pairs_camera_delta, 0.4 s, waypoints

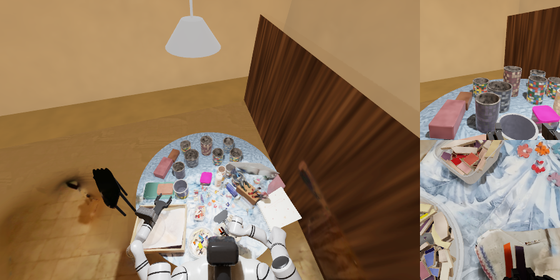R 101 618 1151, -11 56 82, 82 -42 39, 14. L -284 364 1095, 25 -50 83, 96 19 -18, 62. Camera 1306, 1 -67 -74

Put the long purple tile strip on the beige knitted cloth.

R: position x=-1 y=+3 z=+7 rotation rx=+0.1 ry=-0.1 rz=-0.1 grip=+12
